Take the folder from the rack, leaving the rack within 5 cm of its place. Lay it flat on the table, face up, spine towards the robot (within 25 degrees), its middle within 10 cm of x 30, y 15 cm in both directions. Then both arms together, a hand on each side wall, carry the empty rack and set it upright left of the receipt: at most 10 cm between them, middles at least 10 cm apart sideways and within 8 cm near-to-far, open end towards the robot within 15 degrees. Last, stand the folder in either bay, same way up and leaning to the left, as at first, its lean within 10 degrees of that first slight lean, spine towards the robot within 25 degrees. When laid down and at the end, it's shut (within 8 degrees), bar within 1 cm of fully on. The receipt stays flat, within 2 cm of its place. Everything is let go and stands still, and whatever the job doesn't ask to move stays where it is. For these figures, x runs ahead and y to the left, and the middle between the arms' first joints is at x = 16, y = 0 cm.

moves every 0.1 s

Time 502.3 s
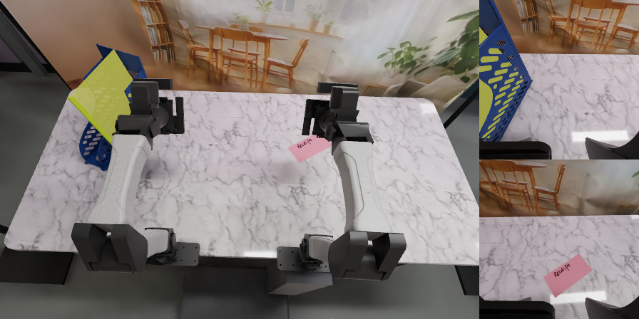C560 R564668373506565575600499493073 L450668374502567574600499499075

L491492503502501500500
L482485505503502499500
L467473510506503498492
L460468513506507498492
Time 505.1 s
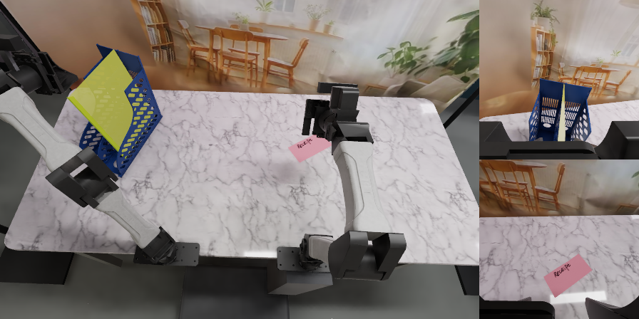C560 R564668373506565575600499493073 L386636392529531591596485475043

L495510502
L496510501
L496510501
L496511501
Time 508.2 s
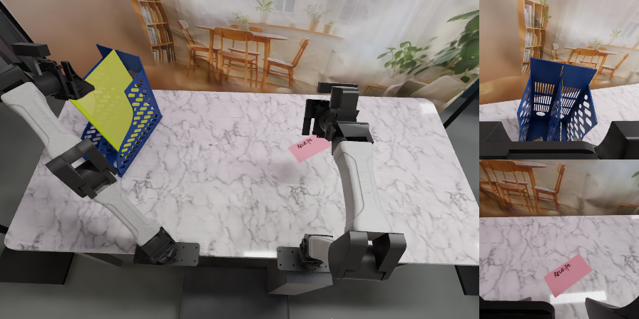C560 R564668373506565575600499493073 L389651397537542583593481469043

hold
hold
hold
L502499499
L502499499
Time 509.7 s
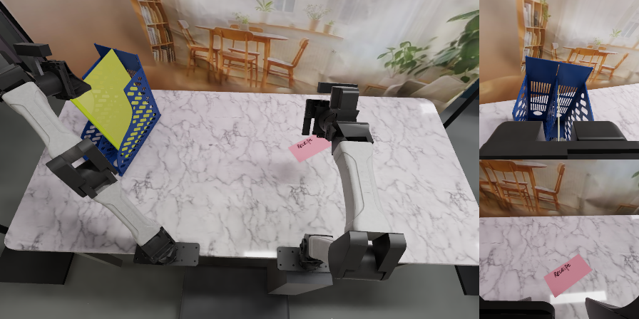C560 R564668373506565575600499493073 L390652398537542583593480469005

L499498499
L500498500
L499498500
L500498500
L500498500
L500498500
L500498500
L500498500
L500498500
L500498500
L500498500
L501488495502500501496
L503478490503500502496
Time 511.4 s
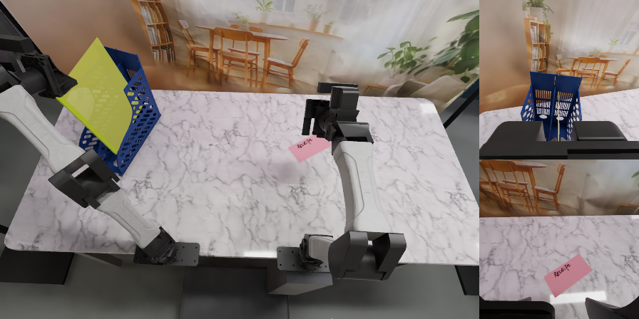C560 R564668373506565575600499493073 L390634386528536589596491473005

L511456466512501500496
L510463469511501497496
L508471475509501496496
L508474479508501495496
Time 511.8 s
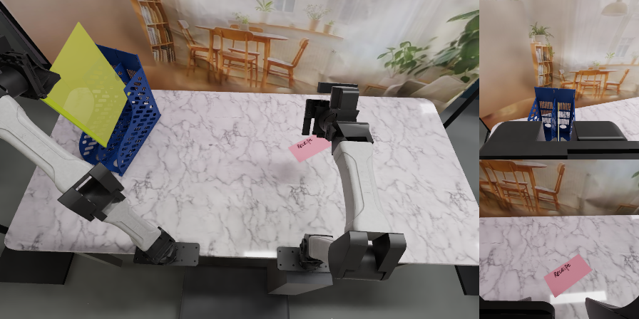C560 R564668373506565575600499493073 L392619375524526594597499476005

L508486489505503494496
L505496496502503494496
L502503501501503494496
L500503502501503495496
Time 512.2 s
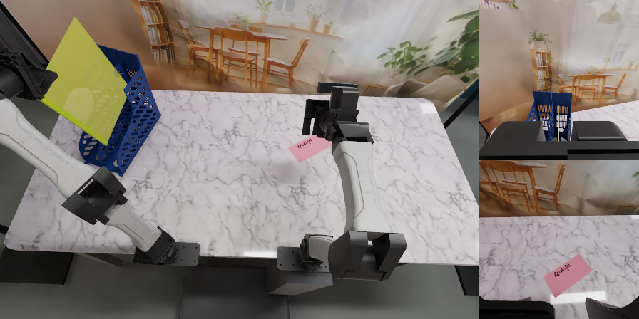C560 R564668373506565575600499493073 L393616373524523594597499475005

L499503502501503495496
L499504502501503495496
L498504502500502496496
L497505503500501496496
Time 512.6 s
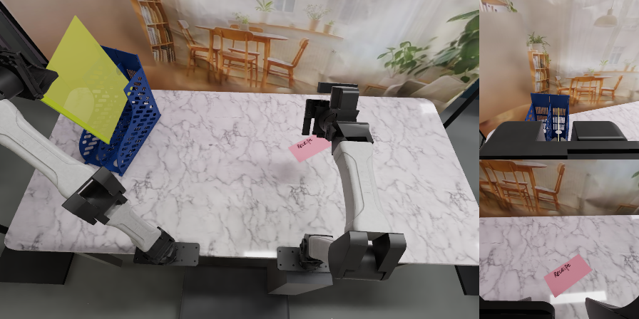C560 R564668373506565575600499493073 L394615372527521594596498473005

L496506503
L496506503
L497508502498500498496
L497506501
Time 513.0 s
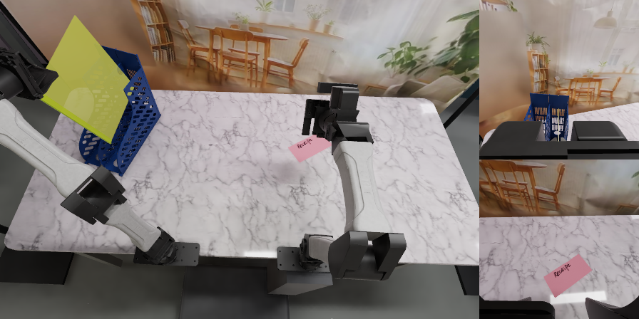C560 R564668373506565575600499493073 L394615373527520594596496473005

L498504501
hold
hold
hold
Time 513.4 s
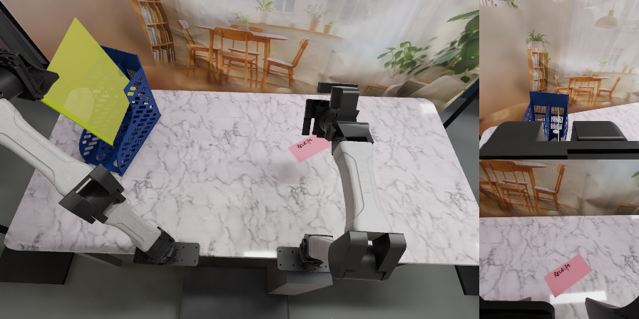C560 R564668373506565575600499493073 L393617373528521594596494473005

hold
hold
L500498499
L501498499
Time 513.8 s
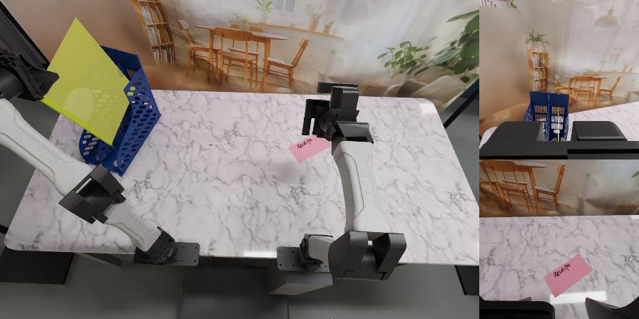C560 R564668373506565575600499493073 L393617373528521594596494473005

L500498500
L500497500
L500497500
L502487492503498501496
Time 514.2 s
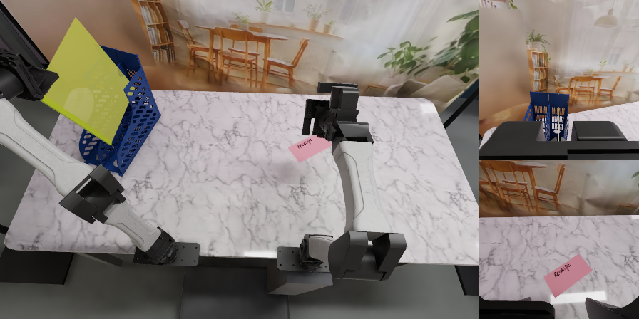C560 R564668373506565575600499493073 L393617373528521594596495473005

L504478485505497500496
L508461473508494499496
L517447463510493498496
L528440457511493494496
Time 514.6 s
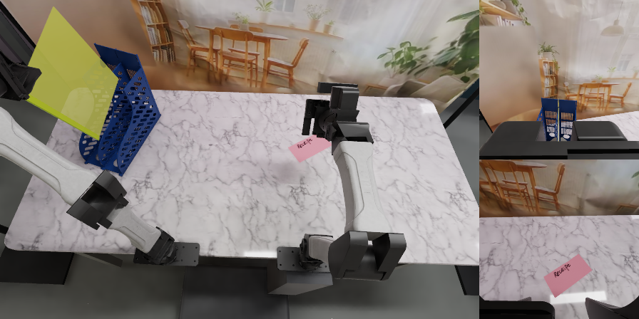C560 R564668373506565575600499493073 L390606366517514598598502482005

L535439457510493491496
L544465466505497484496
L549491476500500478496
L546509484497502477496
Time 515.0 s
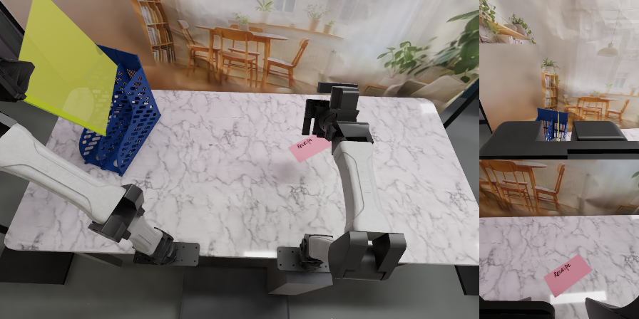C560 R564668373506565575600499493073 L403593354512507599599494489005

L536524489495503478496
L529533493494504480496
L527539495494504482496
L520528498496504488496
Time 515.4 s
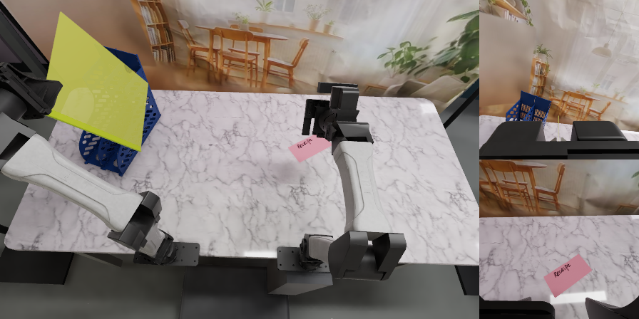C560 R564668373506565575600499493073 L411603351514511598596473489005

L521527497497504491496
L524531497496505491496
L527539497495506488496
L520529499496506492496
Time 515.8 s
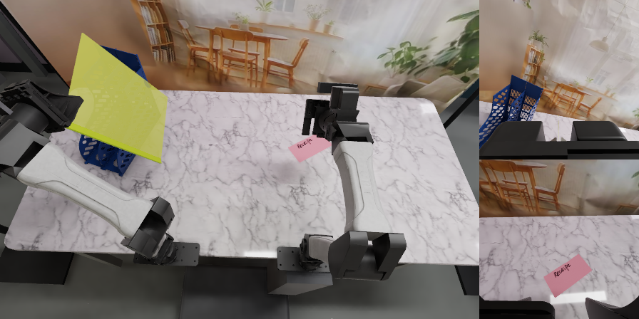C560 R564668373506565575600499493073 L417611350518514597593464489005

L518530499496506492496
L520534498496506492496
L523541497495506490496
L518530498497505493496
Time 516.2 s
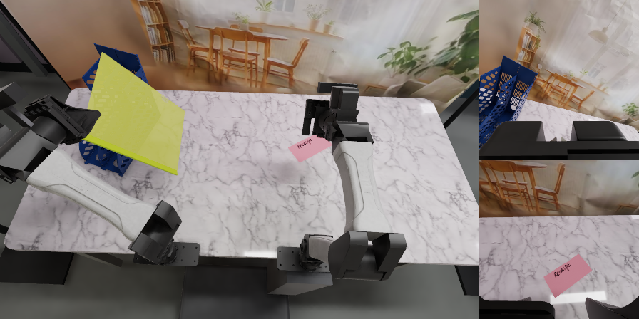C560 R564668373506565575600499493073 L423623349524519595587453487005

L518530497497505493496
L520535497496506491496
L524542496495507489496
L518531498497505492496
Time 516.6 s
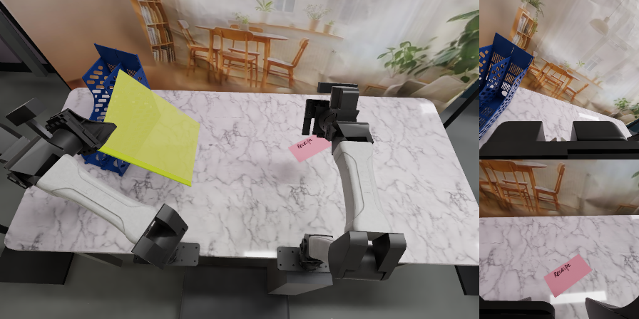C560 R564668373506565575600499493073 L428634348530522593582445486005

L518530497497505492496
L521533495496506491496
L523541494495507489496
L517531497497505492496
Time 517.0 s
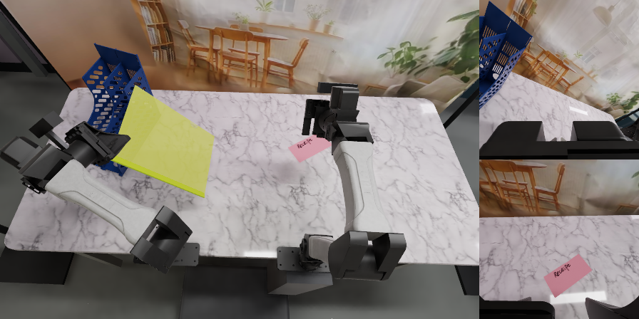C560 R564668373506565575600499493073 L433644346536524590576436486005

L517531497498505492496
L521533495497506491496
L524540494496506488496
L518530495497505491496
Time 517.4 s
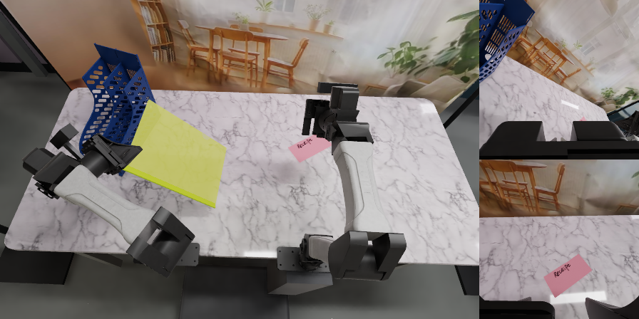C560 R564668373506565575600499493073 L438655344542525587569429487005

L519529495498505491496
L520532494498506491496
L524540492496507488496
L519529494498505490496
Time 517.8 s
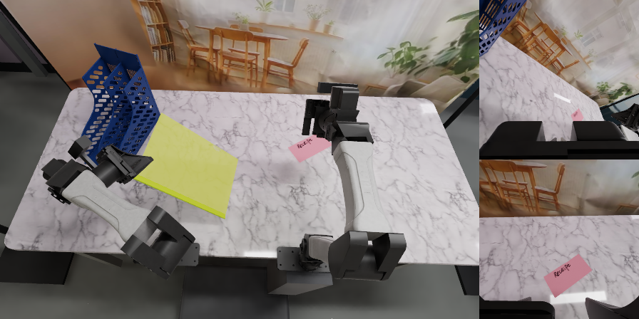C560 R564668373506565575600499493073 L442664342548526584564424488005

L518529494499505490496
L519532492498505488496
L523539490497506486496
L518529493499505490496
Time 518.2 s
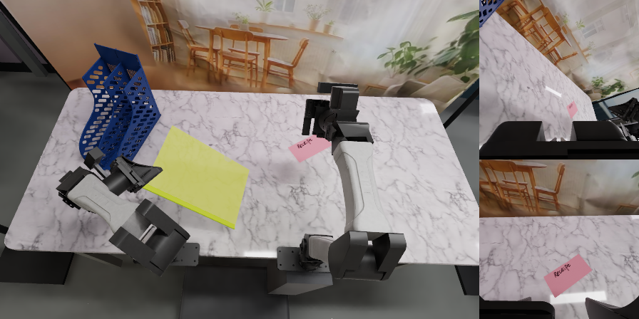C560 R564668373506565575600499493073 L447676340555525580554416489005

L515529494500505490496
L514533494500504488496
L513532494499504489496
L508526496501502492496
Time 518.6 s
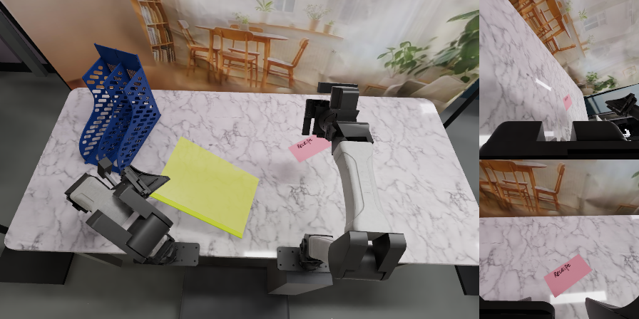C560 R564668373506565575600499493073 L450686338561522576544411491005

L503522499502501493496
L501524500501500492507
L499524501501499493500
L498529502498499498514
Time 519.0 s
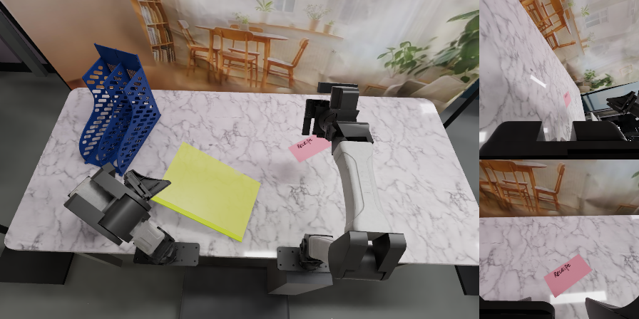C560 R564668373506565575600499493073 L449694338564520574540409489008

L498533502494499501506
L502534500487500501510
L507536496481500498506
L509539494477500498516
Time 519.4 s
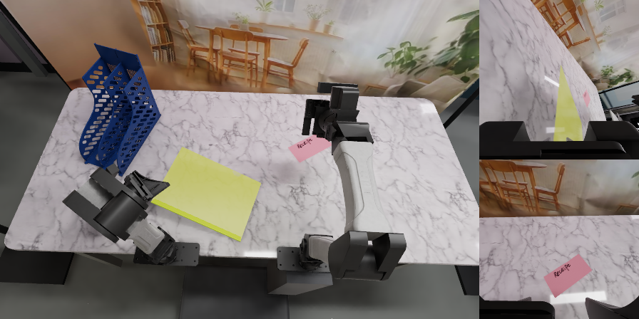C560 R564668373506565575600499493073 L445706341561530574552415491024

L509538493477500498509
L510527491480499496500
L502521492483498495500
L495517493487499495505
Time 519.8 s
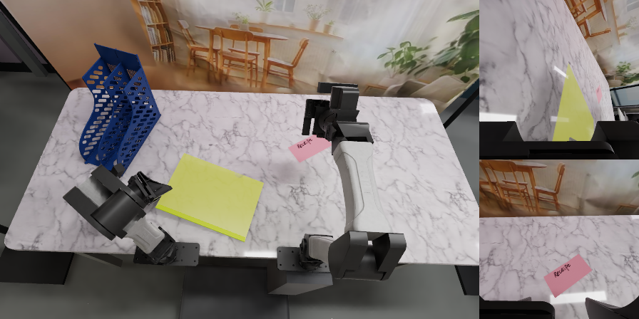C560 R564668373506565575600499493073 L444713341560541569554416503030

L493513496491499497500
L487507500496500500500
L486503501
L486504501
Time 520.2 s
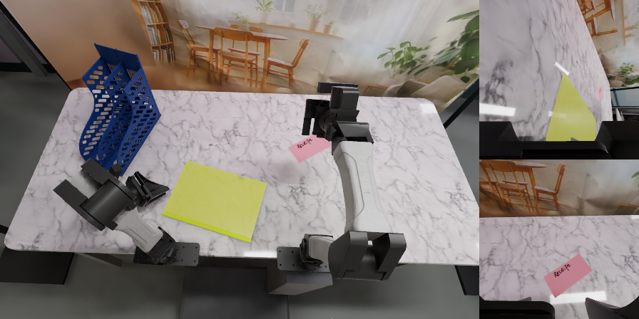C560 R564668373506565575600499493073 L441716341561544566551414509034

L488504500
L492503499
L492503499
L492503500
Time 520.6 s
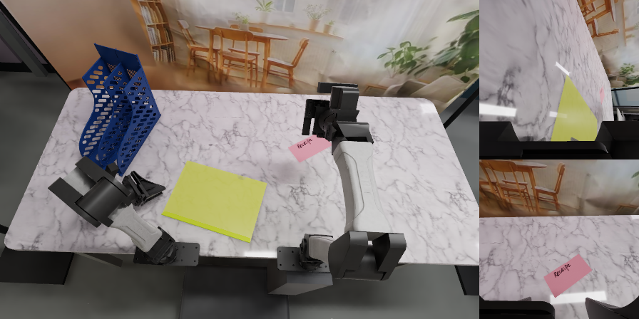C560 R564668373506565575600499493073 L438717342561544566552415509034

L491503500
L493502500
L495502499
L498502498
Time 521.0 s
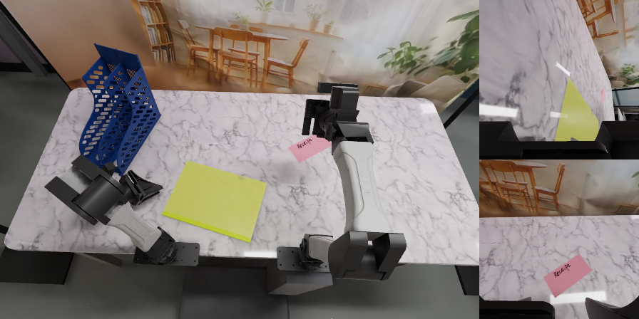C560 R564668373506565575600499493073 L436717342561544566552415508034

L500502498
L500502498
L500502498
L500502498
L500502499
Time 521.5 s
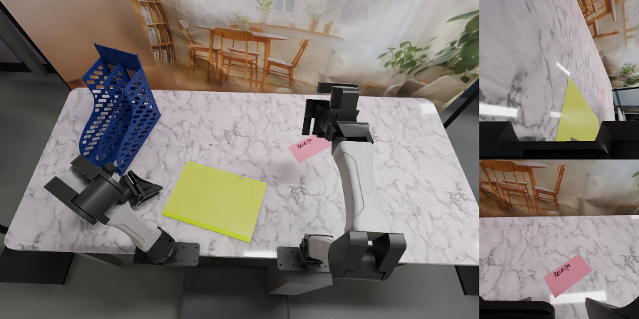C560 R564668373506565575600499493073 L435717342561544566552415508034

hold
hold
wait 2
R488501502501499500500 L498487500
R476501504503498500500 L497474501501500501500
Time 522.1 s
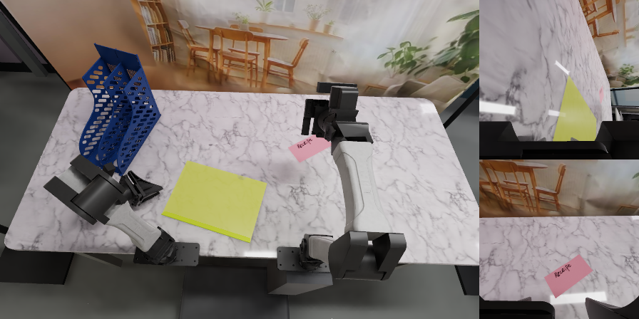C560 R562668374505564576600499495073 L436715341563544565549414511034

R464503506504497501500 L487468510506499506500
R460507504503498501500 L477467520511499513500
R461512502502500501500 L475467524513498513500
R462514502502501501493 L477467526513498511500
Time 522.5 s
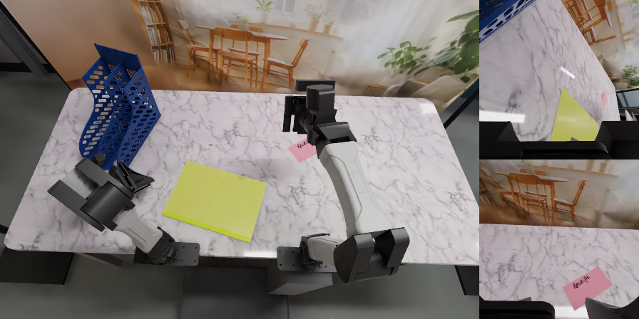C560 R547666377498558582600501502070 L429707346557545569559420504034

R463515503502502500493 L478467527514497509500
R463517504501502500500 L478466528514497509500
R463520505500501499500 L480464528514498508505
R463523505499501499500 L481463529514499508505
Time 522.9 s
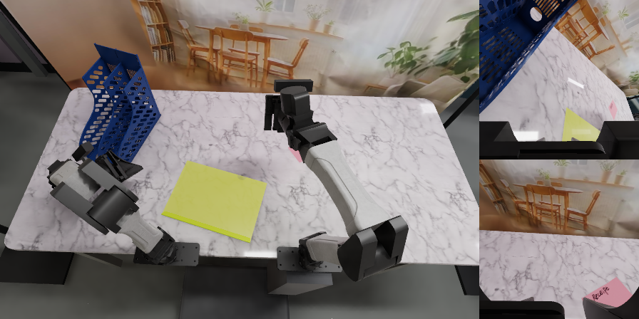C560 R532665380494552585600502506066 L419700354548543576570428496038

R463523504500501499500 L481464529515499508500
R463523504500501499494 L481465528515500508500
R463522504501501499494 L482465528514500507500
R463522504501501498500 L482466528514500507500
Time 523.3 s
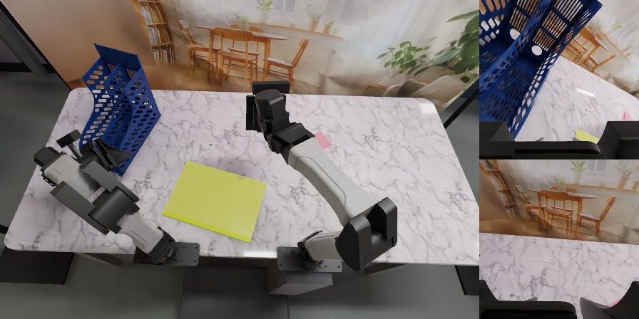C560 R518666382490547588599503510059 L409692364541537583579441487039

R462521504501501498500 L482470528513501506500
R462521504501501498500 L483473528512501505500
R461517505503501498500 L482477529512502505500
R460511506504500499494 L484483528511502503500
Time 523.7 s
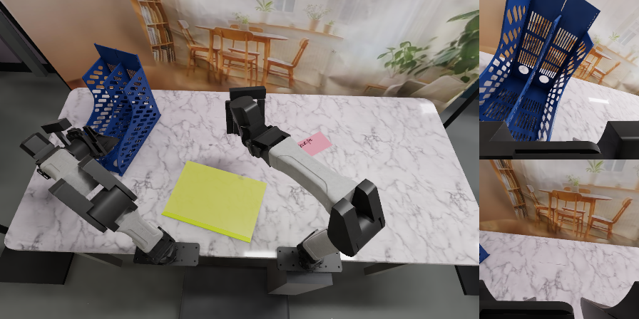C560 R504672383488544589599501513058 L399685374535529589587456480039

R459507507505500500494 L485488527510503502500
R459505508506500501500 L486489526509503502500
R458505507506500500500 L488491525508503502506
R458507505505500500500 L488491525508503503506
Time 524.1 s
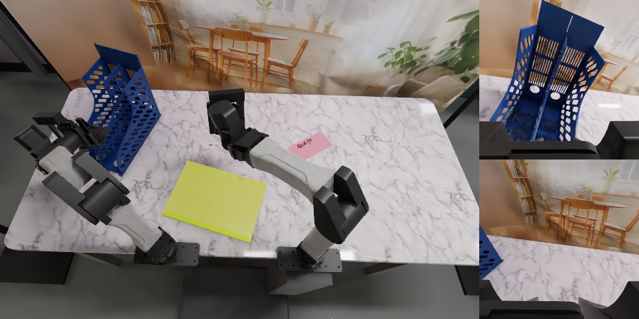C560 R490672385484537591599502517054 L391683382532522592591467476044

R457508505505500499500 L489492524508503503500
R457508505505500500494 L489494523507503502500
R457508505506499499494 L491495522507504501500
R458509505506499499500 L491496522507504502500
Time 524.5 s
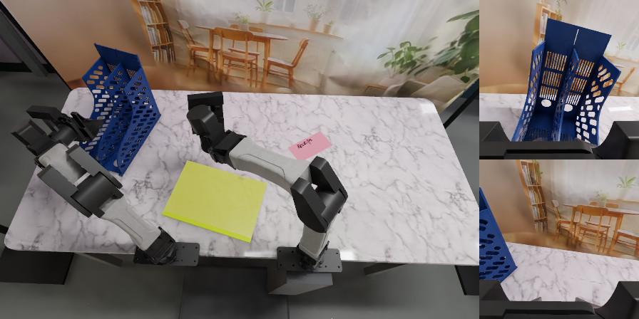C560 R476673387481532593598503519045 L384681389530516594594477474045

R458510504506499498500 L493497521506504501500
R457511504506499498500 L495497520505504501500
R457512503506498497500 L495497519505504501500
R457512503506498497495 L495497518505504501500
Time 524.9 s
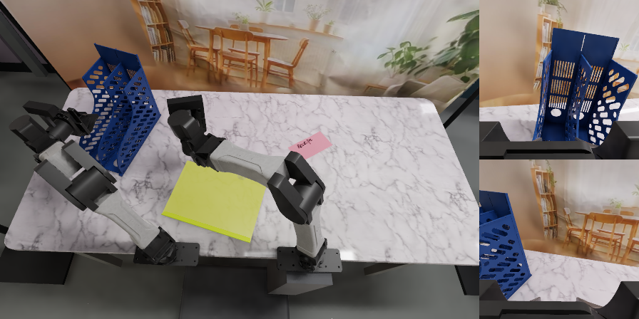C560 R460675389477523594597504523046 L378681396530510595595486472045

R457513503506498497495 L496498517504504501500
R457513502506498497500 L497500516504504501500
R457514501506498497500 L499500515504504501500
R456515501506498497500 L500500514504504501500
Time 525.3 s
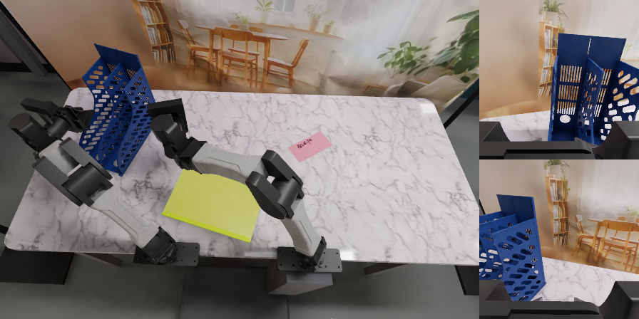C560 R445676390473516595596504527042 L373681400529506595595493471045

R456516501507498497500 L500500513503504500500
R458517500507498497500 L501499512502504500500
R462518500506498496500 L503500511502503499500
R467518499505499496500 L504499510502503500500
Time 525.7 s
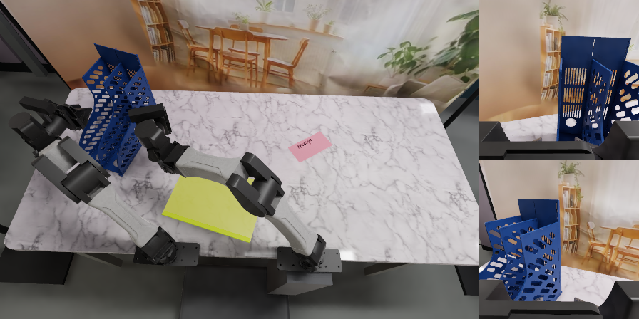C560 R431677391470508595595503530042 L371680403530503595595496471045

R473516500504499496500 L505500509501503499500
R480514500503500496500 L505501508500503499500
R483514499503500497500 L505500507500503499500
R485514499502500497500 L506500507501503499500
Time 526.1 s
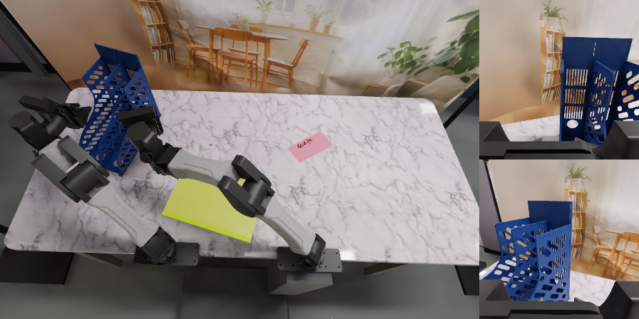C560 R425678392468504595595502532042 L370680404530502595595498470045

R485516498502500497500 L506501506500503499500
R486517498501500496500 L507502506500503498500
R487517498501500496500 L506502506500503498500
R488517498501500497500 L506502506500503499500
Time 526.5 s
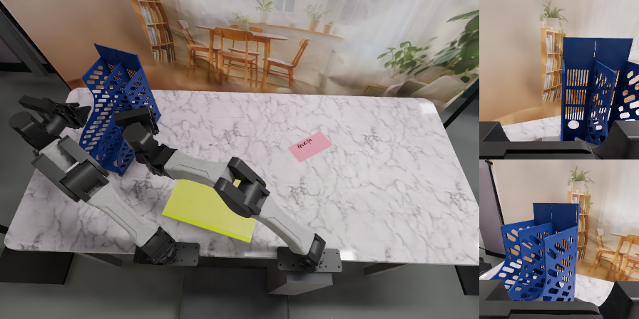C560 R421678392468502595595502532042 L370680404530502595595498470045

R488518498501500496500 L506501506500503499500
R490519498501500496500 L507500506500503499500
R493518498500500496500 L507500506500503499500
R495517498500500496500 L507501505500503499500
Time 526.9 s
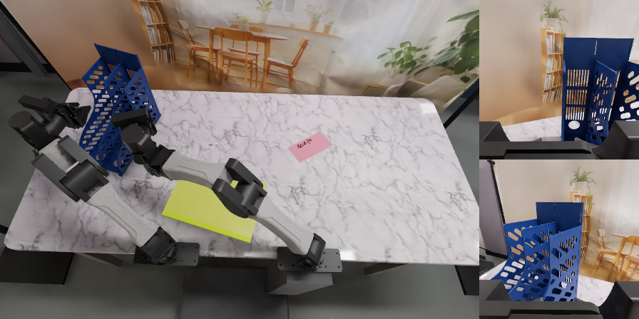C560 R420679392467501594594501533042 L370680405530502595595498470045

R496515498 L507501505500503499500
R496515498500500497500 L507501504500503499500
R496515498 L505500502
R496514498 L503499500
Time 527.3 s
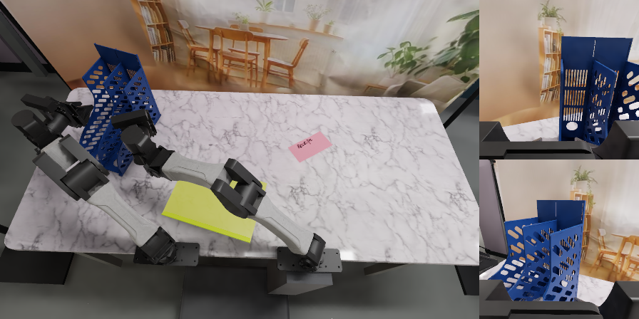C560 R419681392467502594594499533042 L371681406532501595595497469045

R498510498
R499503499
hold
R501497501
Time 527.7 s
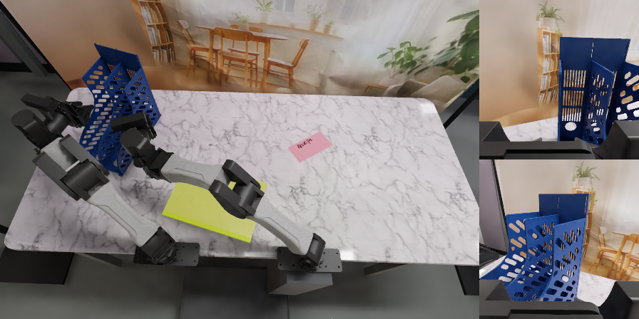C560 R419683391467502594594498533042 L372680406533501595595497467045

R501498501
hold
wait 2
L502500508
L505500516
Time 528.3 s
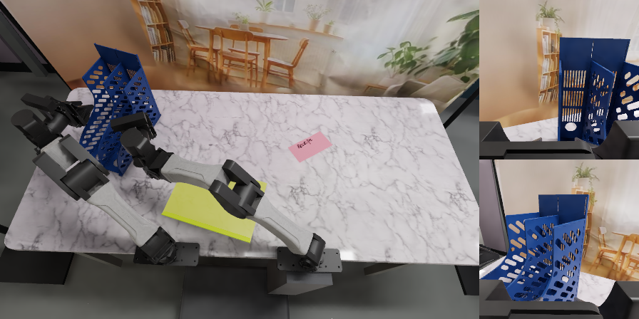C560 R419683391467502594594498533042 L372680407533501594594498467045

L508500524
L508501526
L505502523499497499500
L501503518499496499500
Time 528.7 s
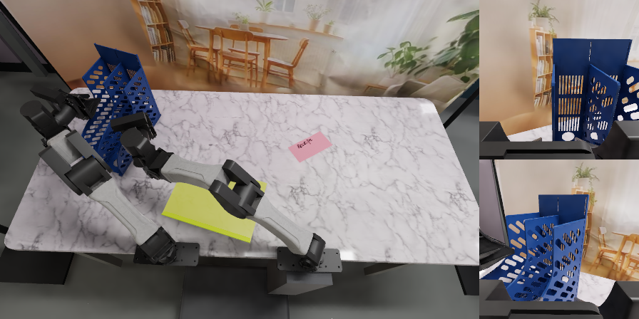C560 R419683391467502594594498533042 L376680413536501593593498464045

L498503514499496499500
L497502512499496499500
L498502511499496499500
L499502511499497499500
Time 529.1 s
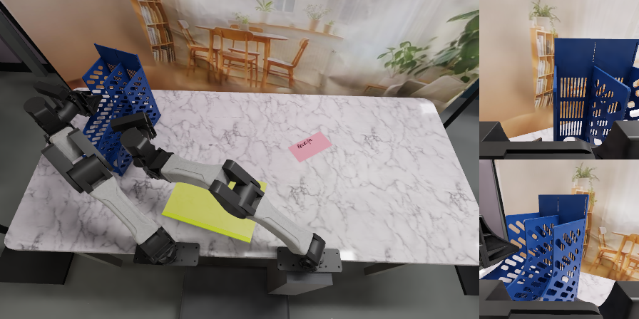C560 R419683391467502594594498533042 L377680417536501593593498464045

L499502511499497499500
L499503511499497499500
L499504509499497499500
L498504506499497499500
